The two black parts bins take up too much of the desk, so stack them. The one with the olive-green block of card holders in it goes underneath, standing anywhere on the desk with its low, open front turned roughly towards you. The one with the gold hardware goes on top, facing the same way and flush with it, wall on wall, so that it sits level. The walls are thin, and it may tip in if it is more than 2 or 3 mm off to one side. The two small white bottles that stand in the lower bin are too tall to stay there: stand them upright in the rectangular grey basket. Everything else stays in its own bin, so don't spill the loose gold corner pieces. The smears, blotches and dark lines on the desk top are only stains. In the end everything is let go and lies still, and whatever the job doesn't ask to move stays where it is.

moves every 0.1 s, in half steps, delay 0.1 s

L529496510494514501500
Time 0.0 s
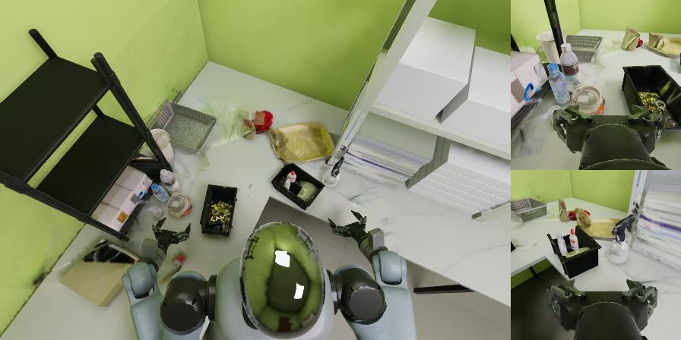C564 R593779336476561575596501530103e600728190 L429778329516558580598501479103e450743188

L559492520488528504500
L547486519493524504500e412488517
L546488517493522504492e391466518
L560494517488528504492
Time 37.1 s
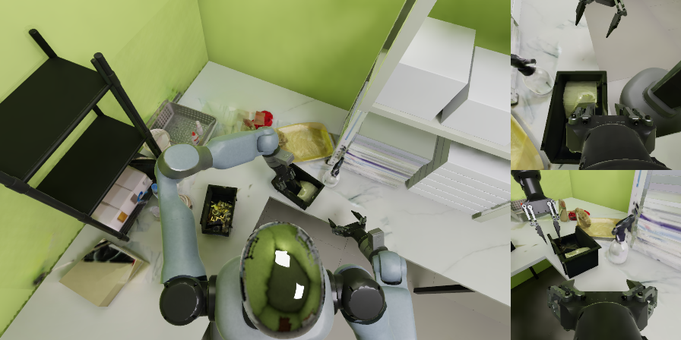C564 R593779336476561575596501530103e600728190 L547781360542584467436502423040e446680340

L511524490e499534503
L508520494e494534501
L509514491
L507510496
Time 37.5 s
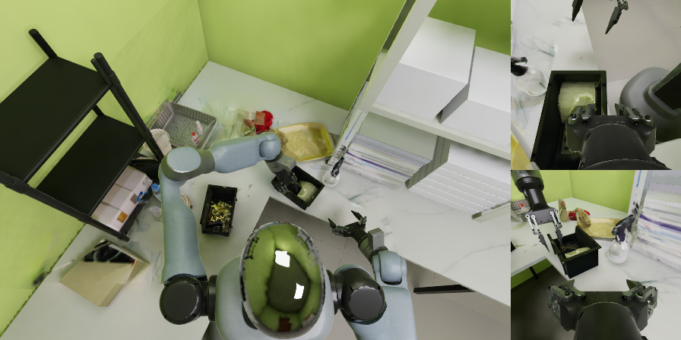C564 R593779336476561575596501530103e600728190 L549786357542585467436501423040e447685341

L506510499
L505512497e497524499
L506512499e495528498
L506508495
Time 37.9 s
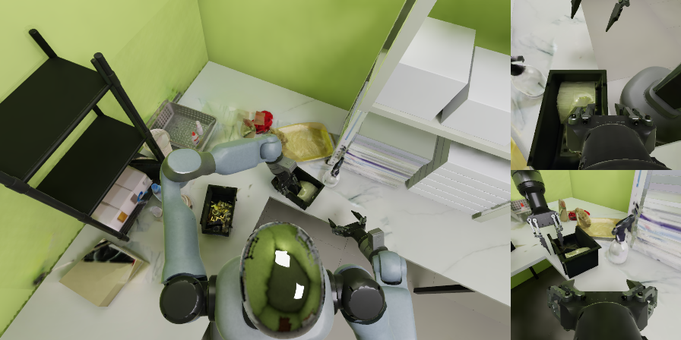C564 R593779336476561575596501530103e600728190 L550788357542585467436502423040e447688341

L504504498499498498460
L501500502500498500460
L501500502500500500472
L502498499500500500490
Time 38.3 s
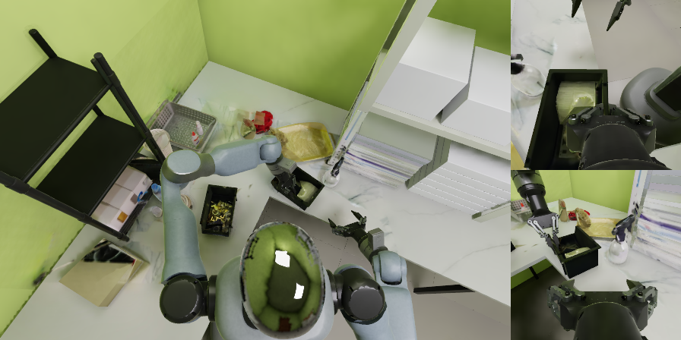C564 R593779336476561575596501530103e600728190 L550789356542584467437501422010e446690340

L502498499500500500490
L502500499500500500490
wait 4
L502478499
L502456499
L504434503
L503424505
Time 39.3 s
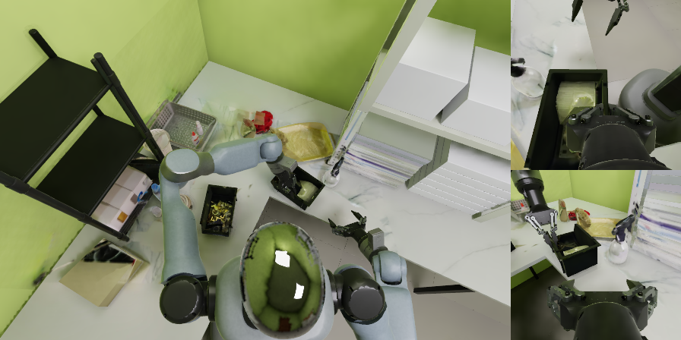C564 R593779336476561575596501530103e600728190 L550784356542585467437500422010e445688340

L482432513501496497490e464480491
L465442524501490497490e448488485
L447468533502482499490
L444486532502480499490
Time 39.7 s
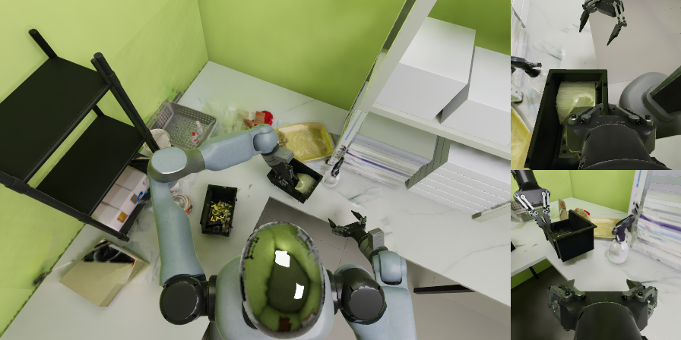C564 R593779336476561575596501530103e600728190 L544773360544584469442501419010e438684338

L462494523499486498490
L461494526500482500490
L452494533502472499490
L459494529502478499490
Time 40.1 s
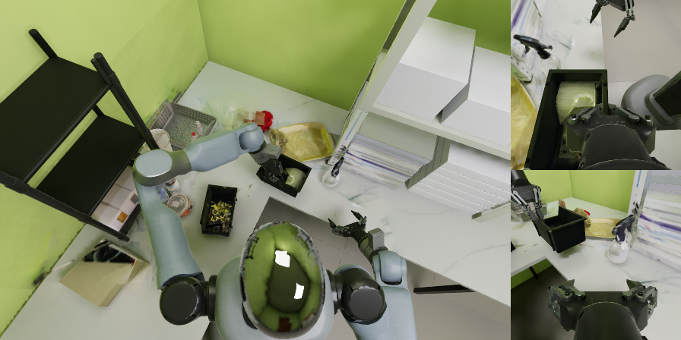C564 R593779336476561575596501530103e600728190 L534772365548585476455501411010e428683335

L468494520501478497490
L464492527501468497490
L454494538500462500490
L466494530502464499490
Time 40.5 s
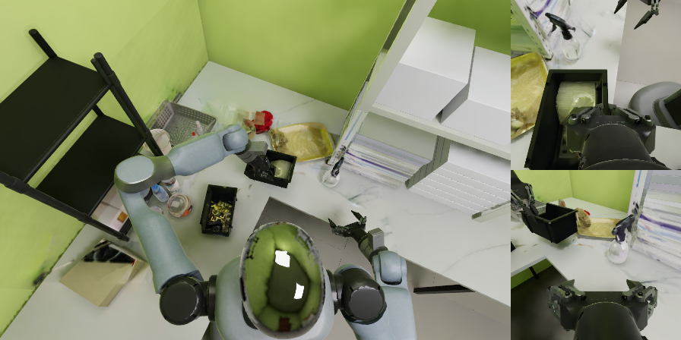C564 R593779336476561575596501530103e600728190 L523772374552585490480501402010e416683328

L475494526501464497490
L475496526501462497490
L481494525501464497490
L482494522501464497490e480482483
